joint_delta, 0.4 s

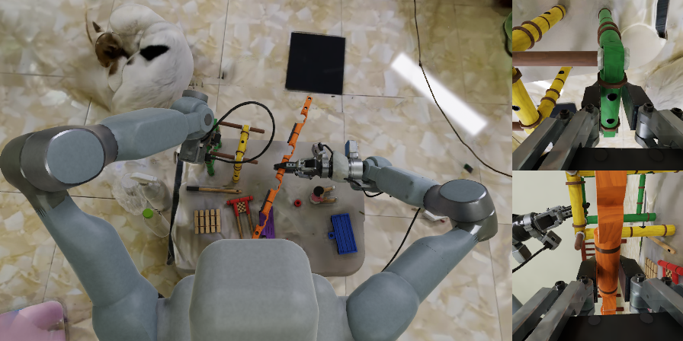R joints 14 41 -98 76 131 -34 -67, 439 -76 137, 5 100 1, 0 1 -100, 20. L joints -74 -73 124 -104 11 -28 25, 502 124 178, 24 -4 -97, 21 98 1, 20. Camera -4 -2 1285, 35 -1 -94, -1 -100 0

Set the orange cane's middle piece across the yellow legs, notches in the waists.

R500500500500500500500489 L505510460494543478500489
